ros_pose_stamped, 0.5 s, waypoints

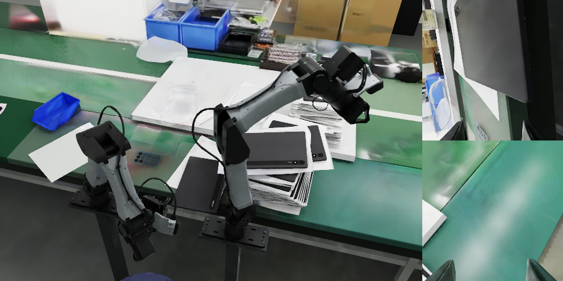R 201 -519 375, 43 -62 -66, -82 -57 0, 45. L 24 5 34, 89 -27 -36, -35 11 -93, 37. Camera -739 -362 1007, 74 21 -64, 27 -96 0
right_pose: {position: {x: 0.2008, y: -0.5190, z: 0.3753}, orientation: {x: 0.807, y: -0.422, z: 0.367, w: 0.190}}
right_gripper: {position: 0.0453}
left_pose: {position: {x: 0.0237, y: 0.0055, z: 0.0342}, orientation: {x: -0.490, y: 0.664, z: -0.455, w: 0.336}}
left_gripper: {position: 0.0370}

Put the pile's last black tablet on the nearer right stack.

right_pose: {position: {x: 0.2008, y: -0.5190, z: 0.3751}, orientation: {x: 0.807, y: -0.422, z: 0.366, w: 0.190}}
right_gripper: {position: 0.0463}
left_pose: {position: {x: 0.0399, y: -0.0076, z: -0.0119}, orientation: {x: -0.425, y: 0.610, z: -0.539, w: 0.395}}
left_gripper: {position: 0.0363}
